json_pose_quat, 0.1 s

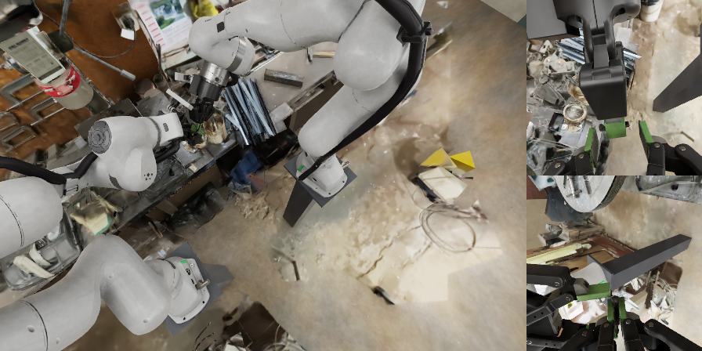R 308 -27 438, -25 75 -62, 19 -59 -79, 7. L 302 -16 443, 20 -58 -79, -95 -31 0, 53. Camera -186 79 1179, 27 -22 -94, -64 -77 0
{"right": {"position": [0.308, -0.027, 0.438], "rotation": [0.433, -0.888, -0.141, 0.070], "gripper": 0.007}, "left": {"position": [0.302, -0.016, 0.443], "rotation": [0.187, 0.767, -0.554, 0.263], "gripper": 0.053}}

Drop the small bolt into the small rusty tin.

{"right": {"position": [0.313, -0.037, 0.434], "rotation": [0.432, -0.889, -0.138, 0.069], "gripper": 0.000}, "left": {"position": [0.295, 0.016, 0.461], "rotation": [0.190, 0.763, -0.558, 0.267]}}
